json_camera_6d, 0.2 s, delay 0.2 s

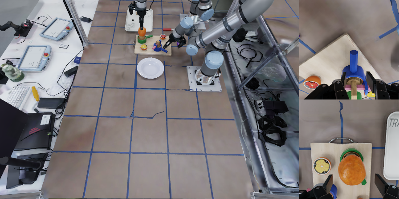R -66 -619 1289, -3 48 88, 1 -88 48, 82. L 137 -453 1282, -38 20 90, -59 70 -40, 41. Camera 1000, 3 -48 -88
{"right": {"position": [-0.066, -0.619, 1.289], "rotation": [-1.000, -0.021, -0.019, 0.009, -0.878, 0.479], "gripper": 0.082}, "left": {"position": [0.137, -0.453, 1.282], "rotation": [0.714, 0.683, 0.154, -0.585, 0.703, -0.404], "gripper": 0.041}}

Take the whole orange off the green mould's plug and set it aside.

{"right": {"position": [-0.067, -0.595, 1.330], "rotation": [-1.000, -0.019, -0.020, 0.008, -0.878, 0.478], "gripper": 0.082}, "left": {"position": [0.137, -0.453, 1.282], "rotation": [0.715, 0.682, 0.156, -0.584, 0.704, -0.405], "gripper": 0.042}}
